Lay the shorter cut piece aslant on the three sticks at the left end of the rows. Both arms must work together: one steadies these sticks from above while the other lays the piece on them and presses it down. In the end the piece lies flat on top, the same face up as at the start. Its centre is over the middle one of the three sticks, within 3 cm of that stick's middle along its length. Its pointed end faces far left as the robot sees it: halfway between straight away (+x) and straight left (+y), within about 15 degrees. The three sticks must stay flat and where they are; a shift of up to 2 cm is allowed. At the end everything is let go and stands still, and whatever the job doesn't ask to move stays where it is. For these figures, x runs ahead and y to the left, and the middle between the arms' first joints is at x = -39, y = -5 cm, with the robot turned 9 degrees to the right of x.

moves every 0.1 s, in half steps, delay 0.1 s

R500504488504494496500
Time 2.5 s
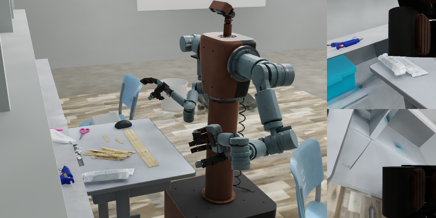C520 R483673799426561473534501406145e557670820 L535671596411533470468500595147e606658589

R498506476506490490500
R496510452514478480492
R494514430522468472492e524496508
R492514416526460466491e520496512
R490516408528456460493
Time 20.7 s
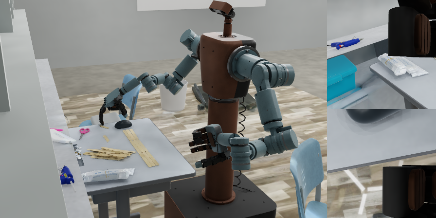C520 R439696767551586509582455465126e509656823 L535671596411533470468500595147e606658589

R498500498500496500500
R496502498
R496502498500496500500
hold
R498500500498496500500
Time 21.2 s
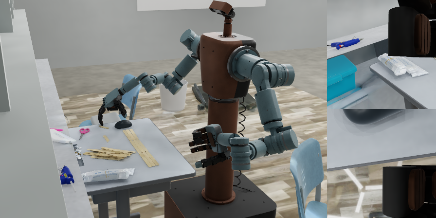C520 R439697766551586510583455467126e508656823 L535671596411533470468500595147e606658589

R496500500500492500500
R496500502500492500500
R496500500500494500500
R496500500500494498500
R496500500500492500500
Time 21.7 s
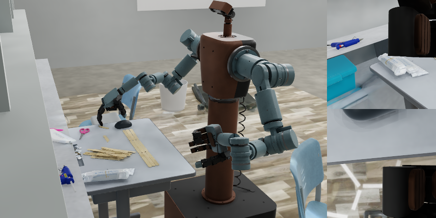C520 R437696766550585513585454473126e508655825 L535671596411533470468500595147e606658589

R494500502500492500500
R496500502
R496498500500496500500
R496500500500492500500
R496500500500492500500
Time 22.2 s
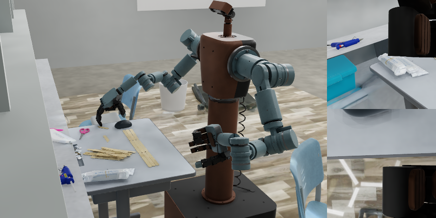C520 R436696766549585516586454478126e507654826 L535671596411533470468500595147e606658589

R496500500500492500500
R496500500500492500500
R496500502500494500500
R496500500500494500500
R496500500
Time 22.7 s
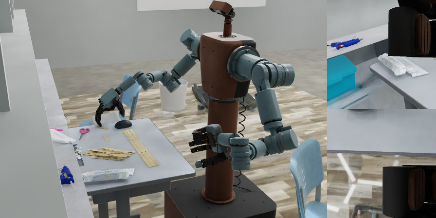C520 R435696766548585520588454484126e506653828 L535671596411533470468500595147e606658589

R496500500498496500500
R498500498
R498500496500498500500
R496500496500496500500
R496500498
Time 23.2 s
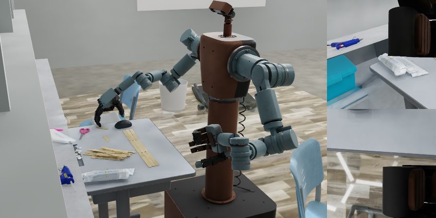C520 R434696766547585521588454488126e505652829 L535671596411533470468500595147e606658589

R498500498500498500500
R498500496500496500500
hold
R498500498
R498500496500498500500
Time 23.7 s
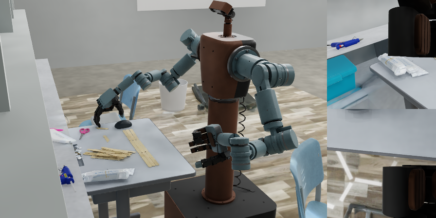C520 R433696765547585522588454489126e505652829 L535671596411533470468500595147e606658589

R498500496500496500500
R498500496
R498500496500498500500
R498500496500496500500
R498500496
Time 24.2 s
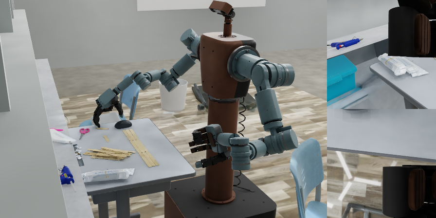C520 R433696764546585523589454492126e504651828 L535671596411533470468500595147e606658589

R498500496500498500500
R498500496502496500500
R500500496
hold
hold
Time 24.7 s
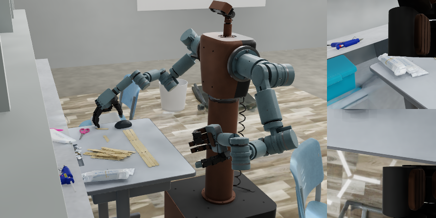C520 R432696763546585525589454493125e503650828 L535671596411533470468500595147e606658589

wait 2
R498500496498498500500
R496500492498496500500
R496500486500490500500
R494500482500486500500
R496498480500488500500
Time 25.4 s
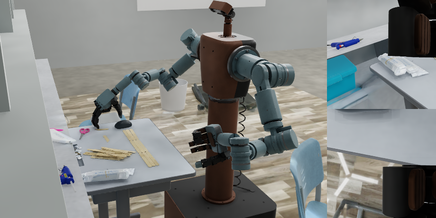C520 R431696760544585528589454499126e502649827 L535671596411533470468500595147e606658589

R498498480500488500500
R500500480500488500500
R500500480500488500500
R506500480500488500500
R508500482500490500500e486482508
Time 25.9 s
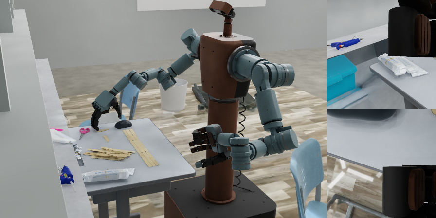C520 R431696755540585533589455509126e499647825 L535671596411533470468500595147e606658589

R506500486500492500500e484480510
R502500496
R502500496
hold
hold
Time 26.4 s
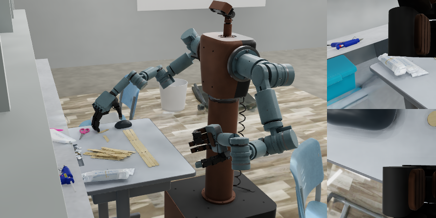C520 R432696753539585534588455513126e497644826 L535671596411533470468500595147e606658589

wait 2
R502500498498494500500
R502500498500490500500
R506500496500490500500
R510500494500486500500e484474518
R510500496500484500500e480466522
R508500500502484500500
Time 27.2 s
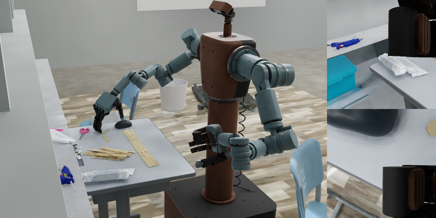C520 R434696751535586538586454524127e495641829 L535671596411533470468500595147e606658589

R510500498500484500500
R512500498498484500500
R510500500500490500500e484468516
R506498500500494500500e482466514
R500500500500500500500
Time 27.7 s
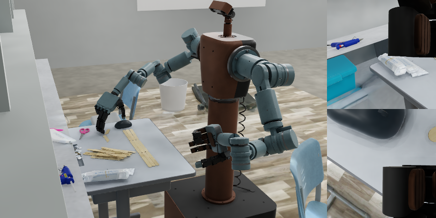C520 R437696750531586541582454534127e493637832 L535671596411533470468500595147e606658589

R500500500500500500500
R510504492
R502500498
hold
hold
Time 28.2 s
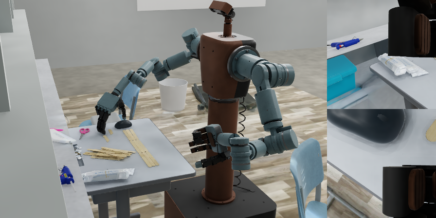C520 R437697750531586541582454534127e492634833 L535671596411533470468500595147e606658589

R500492500500500500477
R498486502500500500478
R498484502500500500522
R496480502500500500524
R522488482506518508480
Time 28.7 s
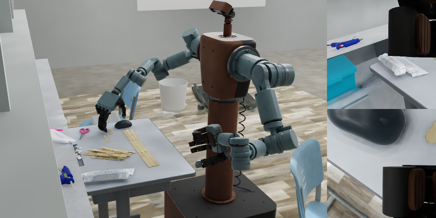C520 R438694750532586541582453534124e492634831 L535671596411533470468500595147e606658589

R546498462514538516473
R544504462510526512485
R530502474506514506491
R512500490504508504500
R504500494
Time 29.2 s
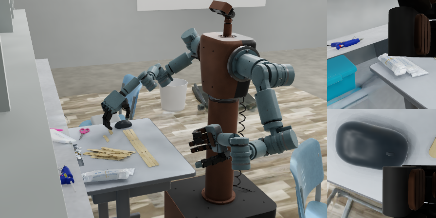C520 R445693744533585541591460511087e495642824 L535671596411533470468500595147e606658589

hold
hold
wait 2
R500508498
R500518496
R500518498
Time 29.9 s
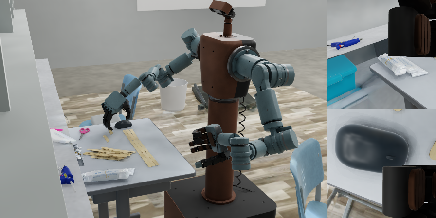C520 R445695744533585541591460510087e496643823 L535671596411533470468500595147e606658589

R502514498
R500512500
R500510500
R498504504500502500500
R496500508500504498500
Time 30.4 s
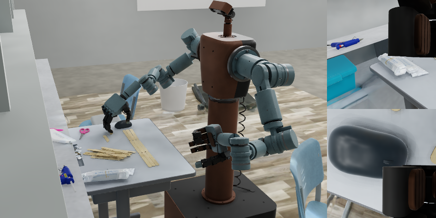C520 R445697743533585540591460510086e497644823 L535671596411533470468500595147e606658589

R492500516500508498500
R488500522500512500500
R488502524500516502500
R488502524500516500500
R486500524500516500500
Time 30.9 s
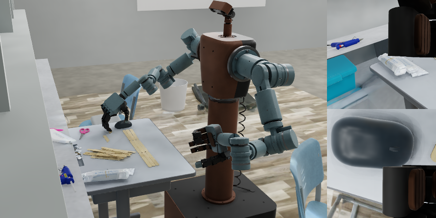C520 R442698748538585536591460500086e497645823 L535671596411533470468500595147e606658589

R484500524500518500500
R486502524502516500500
R486500524502516500500
R486500522500516500500
R486500520500514500500
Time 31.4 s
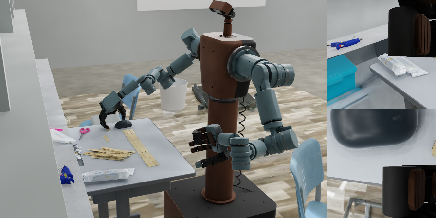C520 R438698755543585529590459485085e498645823 L535671596411533470468500595147e606658589

R490500516500510500500
R494500510500508500500
R498500504
hold
hold
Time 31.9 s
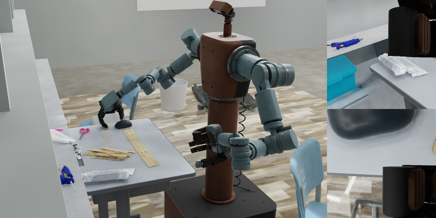C520 R437698757545585526589459479085e498645823 L535671596411533470468500595147e606658589

hold
R500490500
R500482500
R508488490
R518498482
R514506486
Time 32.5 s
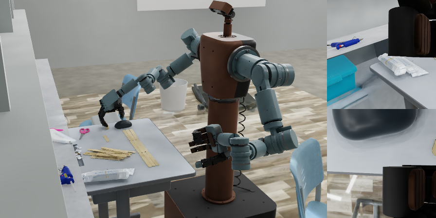C520 R438696756545585527589459479085e497645822 L535671596411533470468500595147e606658589

R506512494
R502512498
R500508500
R500504506
R498502512
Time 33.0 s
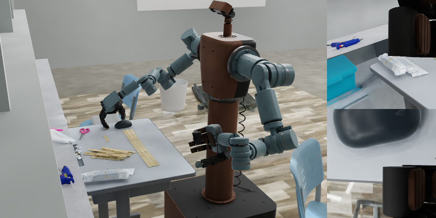C520 R439698755545585527589460479085e498646822 L535671596411533470468500595147e606658589

R494500524500502500500
R492500534500504500500
R492502538500506500500
R490500540500506500500
R490500540500506500500
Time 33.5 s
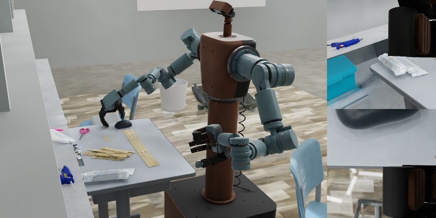C520 R437698763546585525588460476085e499646827 L535671596411533470468500595147e606658589

R490500538
R494500528500504500500
R496502518
R498502508
hold
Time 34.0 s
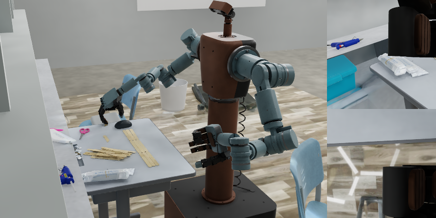C520 R436698770547585523588460473085e500645832 L535671596411533470468500595147e606658589

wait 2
R500500502
R500500504
R500500506
R500500506
R500500504
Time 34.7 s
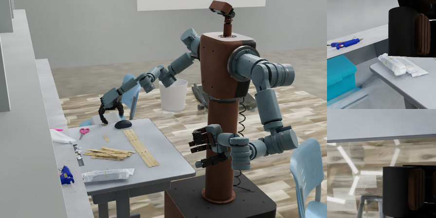C520 R435698771546585523587460473085e500645833 L535671596411533470468500595147e606658589

hold
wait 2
R500492500
R500486500
R500482500
R500478500
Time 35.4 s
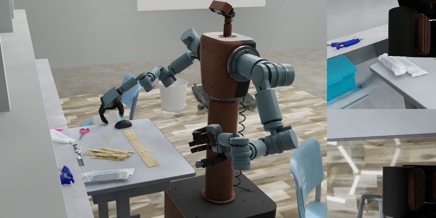C520 R436696771547585524587459473085e501645835 L535671596411533470468500595147e606658589

R486494504490488512492
R472510508480476524492
R470518520480474526489
R470518520480474524492
R472520520480476524490
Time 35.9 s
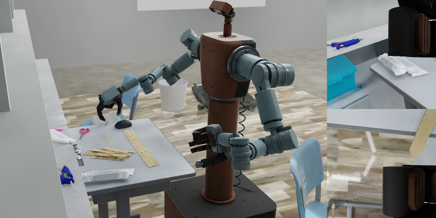C520 R429696772525596515597475498068e510649844 L535671596411533470468500595147e606658589

R470506514482478526491
R484516516492486514500
R482508510490490510492
R488512506488488510491
R492528506480484514500
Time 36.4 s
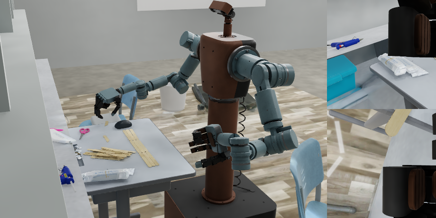C520 R423698776506600507598493516048e523662838 L535671596411533470468500595147e606658589

R484518500474480518495
R480512498476482514493
R486510500488492508500
R494508500
R500504498
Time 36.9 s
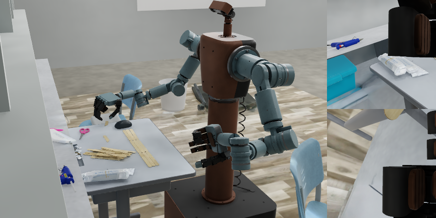C520 R420703777494600495596507528042e525667824 L535671596411533470468500595147e606658589

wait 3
R504502502
R508504502
R508510500
R506516500
R502518500
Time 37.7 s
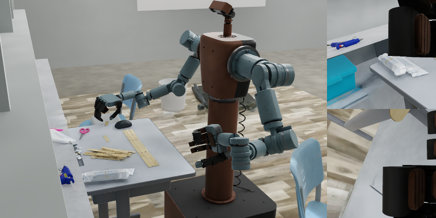C520 R421704777494600495596507528042e525667823 L535671596411533470468500595147e606658589

R500518500
R500512500498498500491
R500506498498498500491
R500504498500500500492
R500502500500500500493
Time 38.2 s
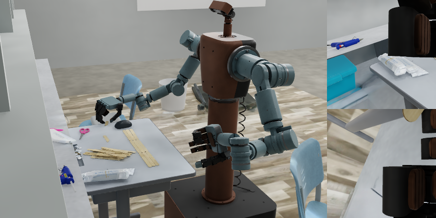C520 R421708777494600494595507529027e524667822 L535671596411533470468500595147e606658589

R500502500500500498494
R500504500
R500502500500500500494
R500502500
hold
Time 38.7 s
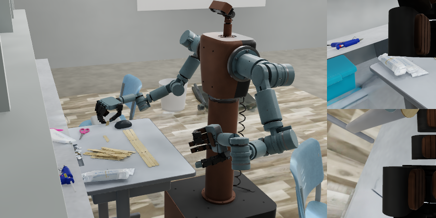C520 R421709777495600494596506529016e524667822 L535671596411533470468500595147e606658589

hold
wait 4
R500496500
R500492500
R502484498
R504476498
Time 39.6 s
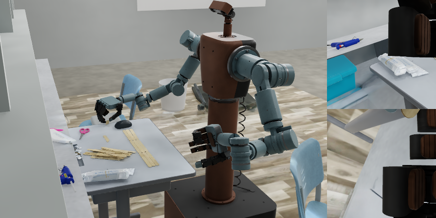C520 R421706776495600493595507529015e525667823 L535671596411533470468500595147e606658589

R510470492
R516468488
R514478490
R508486492
R504494496
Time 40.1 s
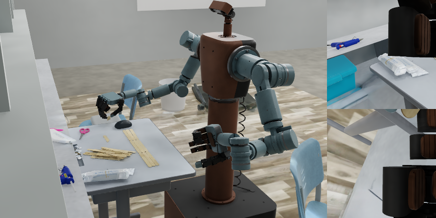C520 R424700774495600493595507529015e529668825 L535671596411533470468500595147e606658589

hold
hold
hold
R508496492 L496502502502498496500
R514488482 L494506506506494492500
R530478458 L486512514512490482489
